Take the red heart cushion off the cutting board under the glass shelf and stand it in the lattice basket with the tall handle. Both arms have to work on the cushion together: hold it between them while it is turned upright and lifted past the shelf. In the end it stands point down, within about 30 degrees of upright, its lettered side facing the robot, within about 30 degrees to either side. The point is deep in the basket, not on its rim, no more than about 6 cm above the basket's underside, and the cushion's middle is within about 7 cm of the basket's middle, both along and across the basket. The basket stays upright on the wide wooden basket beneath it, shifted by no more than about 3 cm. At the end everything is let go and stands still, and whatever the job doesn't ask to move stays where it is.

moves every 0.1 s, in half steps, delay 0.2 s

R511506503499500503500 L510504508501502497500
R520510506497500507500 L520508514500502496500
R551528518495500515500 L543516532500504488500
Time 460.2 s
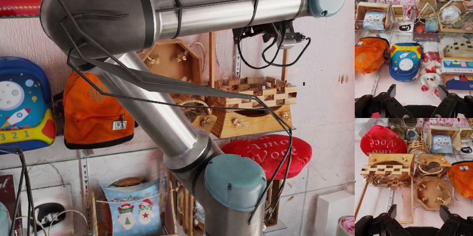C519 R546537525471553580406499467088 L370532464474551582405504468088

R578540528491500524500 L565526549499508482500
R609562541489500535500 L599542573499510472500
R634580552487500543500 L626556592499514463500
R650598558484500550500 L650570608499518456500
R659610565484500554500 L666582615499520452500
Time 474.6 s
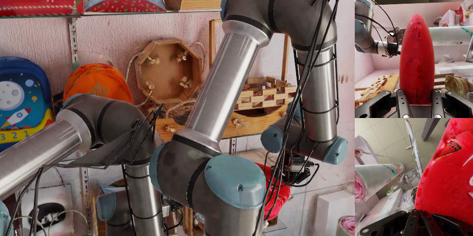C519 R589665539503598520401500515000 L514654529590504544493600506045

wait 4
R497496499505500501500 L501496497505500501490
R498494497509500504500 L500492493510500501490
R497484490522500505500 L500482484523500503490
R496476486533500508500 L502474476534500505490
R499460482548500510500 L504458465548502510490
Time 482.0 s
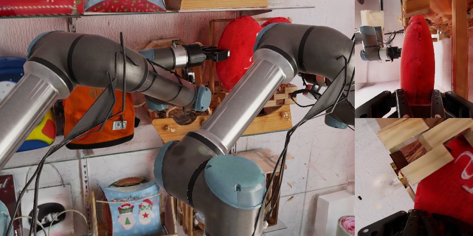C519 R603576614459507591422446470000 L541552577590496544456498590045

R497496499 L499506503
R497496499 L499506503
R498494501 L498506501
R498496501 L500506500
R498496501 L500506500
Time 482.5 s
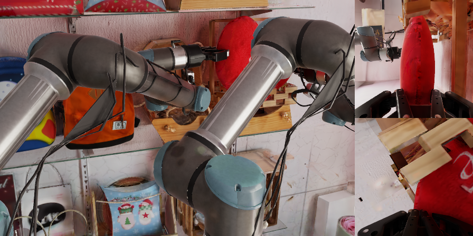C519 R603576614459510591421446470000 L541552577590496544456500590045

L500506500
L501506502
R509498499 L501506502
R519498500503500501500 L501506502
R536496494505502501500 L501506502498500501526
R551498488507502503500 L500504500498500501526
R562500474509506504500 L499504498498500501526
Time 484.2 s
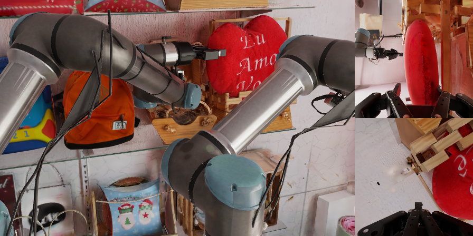C519 R621574597465494594422446468000 L530551572586502550450500586077

R524508443507500503500 L462484352505482492500
R517508462 L486488361506488491500
R512506477 L503490374506492491500
R506506487 L508492402505496492500
R505506492 L509492427503498493500
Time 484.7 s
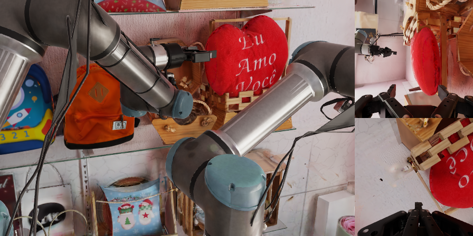C519 R625574587466489593423447466000 L521549553581500559441500581088

R502506496 L507494454
R503506498 L504494472
R503506498 L502496485
R502504499 L501496490
L501496495
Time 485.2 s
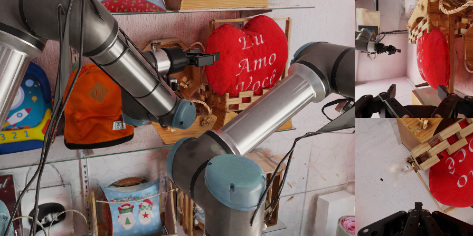C519 R626574585466489593423446465000 L522548543580497560440501580088

L500496496
L501496497
hold
hold
hold
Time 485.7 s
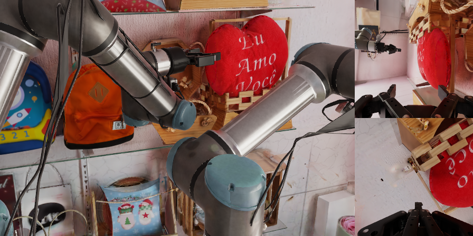C519 R626575585466489593423446465000 L522548542580496560440501580088

hold
hold
hold
hold
hold
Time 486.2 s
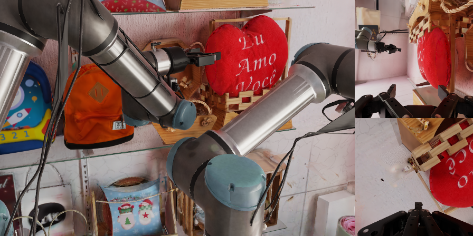C519 R626575585466489593423446465000 L522548542580496560440501580088

hold
hold
hold
hold
hold
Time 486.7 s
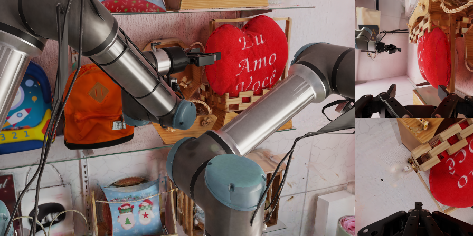C519 R626575585466489593423446465000 L522548542580496560440501580088

hold
hold
hold
hold
hold
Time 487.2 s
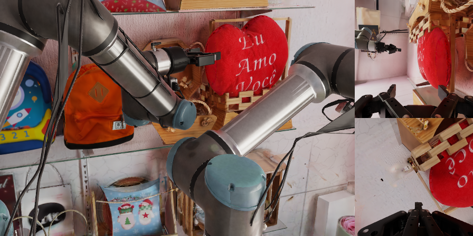C519 R626575585466489593423446465000 L522548542580496560440501580088

done
